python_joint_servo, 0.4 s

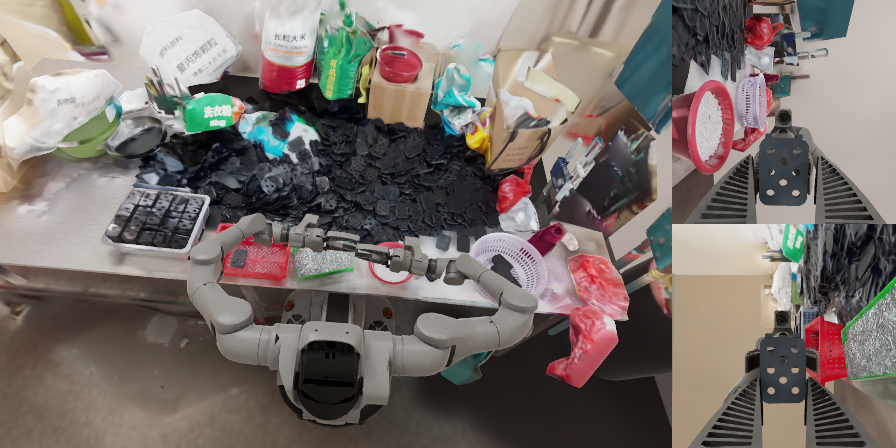R joints -24 -73 -98 -90 124 -44 55, 425 -70 210, 16 99 0, 0 0 -100, 50. L joints 22 46 92 -67 -119 57 -56, 453 -50 213, -8 -100 0, 0 0 100, 70. Camera -196 -19 1346, 54 3 -84, 7 -100 1
right.servo_j([-0.416, -1.277, -1.712, -1.579, 2.171, -0.769, 0.964])
right.gripper.move(0.050)
left.servo_j([0.383, 0.795, 1.599, -1.173, -2.073, 0.988, -0.977])
left.gripper.move(0.070)

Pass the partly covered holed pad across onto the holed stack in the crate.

right.servo_j([-0.417, -1.277, -1.710, -1.578, 2.168, -0.775, 0.964])
right.gripper.move(0.046)
left.servo_j([0.385, 0.795, 1.597, -1.174, -2.076, 0.988, -0.976])
left.gripper.move(0.066)
